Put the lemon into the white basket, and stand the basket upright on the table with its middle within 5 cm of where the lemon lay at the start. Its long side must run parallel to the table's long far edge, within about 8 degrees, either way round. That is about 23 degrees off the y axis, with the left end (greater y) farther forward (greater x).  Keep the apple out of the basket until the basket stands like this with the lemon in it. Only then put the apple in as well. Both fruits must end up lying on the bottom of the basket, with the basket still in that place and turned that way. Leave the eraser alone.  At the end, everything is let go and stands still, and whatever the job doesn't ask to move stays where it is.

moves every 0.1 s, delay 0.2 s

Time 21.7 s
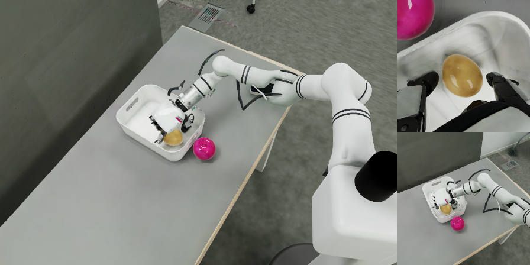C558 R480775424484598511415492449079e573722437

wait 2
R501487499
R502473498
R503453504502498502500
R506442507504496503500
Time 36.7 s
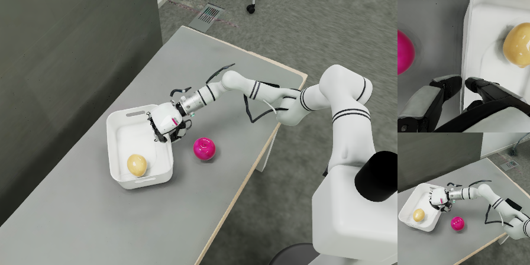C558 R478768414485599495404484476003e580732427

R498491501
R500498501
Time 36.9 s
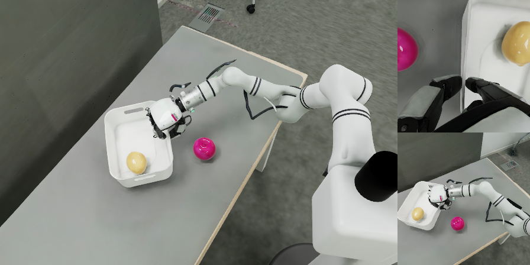C558 R477763414484599495404484476002e579731428

R500498501
R499498502
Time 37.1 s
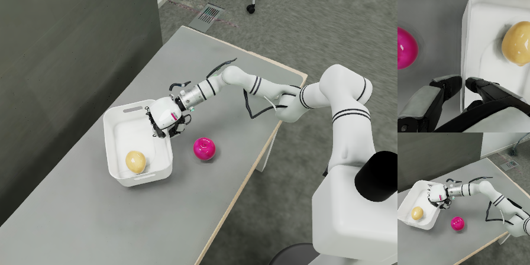C558 R477762414484599496405483475002e579731428

R499498502
R499498501
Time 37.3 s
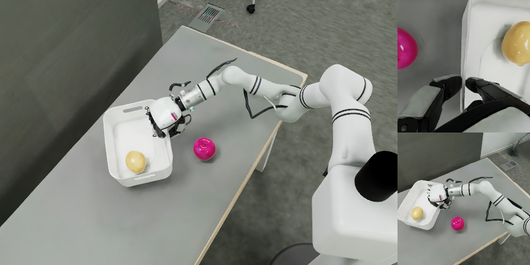C558 R477762414484599496405483475002e579731429

R499498501
hold
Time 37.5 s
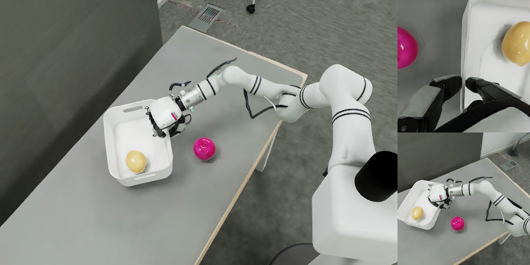C558 R477762414484599496405484475002e579731429

hold
hold
hold
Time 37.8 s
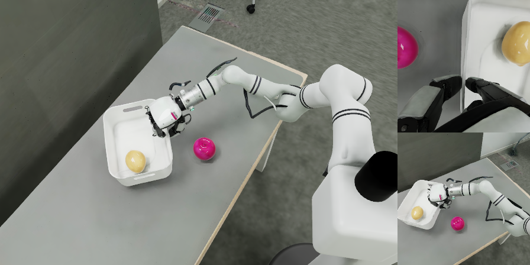C558 R477761414484599496405483475002e579731429

R500497498500502500500
R501494495500504500500
R501496490501507501500
R502499484501509501500
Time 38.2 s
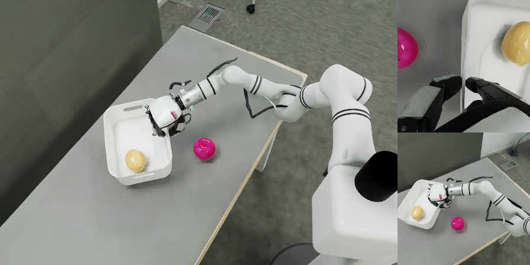C558 R477760414484599496404484478002e580731428

R503500481501510501500
R503498481501511501500
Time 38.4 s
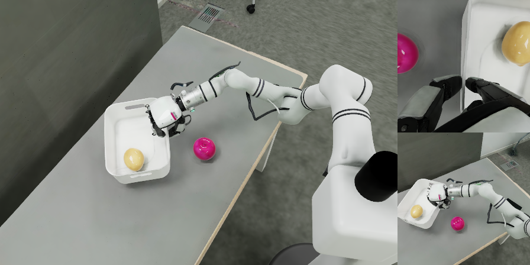C558 R478760413484599497403484484002e581733426

R502498481501511501500
R503499481500511501500
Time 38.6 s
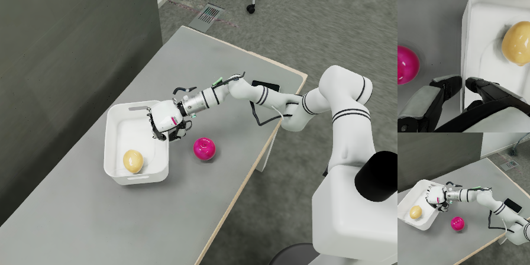C558 R478760409484599499402484492002e583736421

R503499480500512501500
R504499479500512500500
